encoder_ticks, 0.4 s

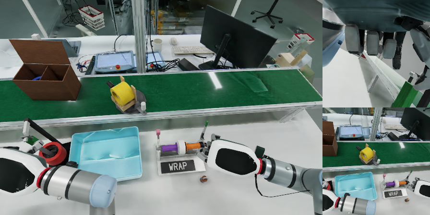R joints 25 -104 135 -180 -84 -156, 366 -203 177, 33 31 -89, 47 76 44, 33, tips 29 88 192, 31 137 195, 32 113 125, 3 132 142, -23 143 118. L joints -3 -118 -109 182 67 -70, 335 467 268, 78 38 -50, -41 91 4, 43, tips -21 88 197, -24 145 202, -19 114 125, -3 124 104, 16 127 84. Camera 154 25 818, 56 -4 -83, 1 -100 6
2331,863,3582,3,1094,273,33,29,88,192,31,137,195,32,113,125,3,132,142,-23,143,118,2011,701,811,4121,2809,1255,43,-21,88,197,-24,145,202,-19,114,125,-3,124,104,16,127,84

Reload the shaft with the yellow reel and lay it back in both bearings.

2295,866,3555,83,1177,247,39,29,88,192,31,136,194,32,113,125,3,132,142,-23,143,118,2011,701,811,4121,2809,1255,48,-21,88,197,-24,145,201,-19,114,125,-3,124,104,16,127,84
